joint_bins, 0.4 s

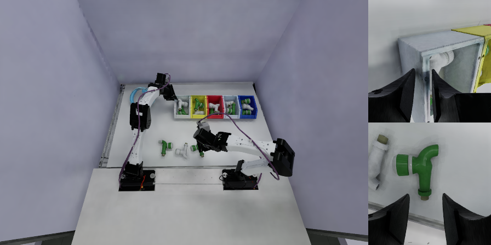R joints 62 72 47 -39 21 40, 157 -88 98, 50 19 -85, 31 -95 -3, 44. L joints -14 140 125 -38 23 -27, 550 93 80, 45 -50 -74, -3 -84 54, 22. Camera -197 32 965, 52 -1 -86, -1 -100 0

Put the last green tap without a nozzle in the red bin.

133 132 123 134 130 134 119 128 128 128 128 128 128 6
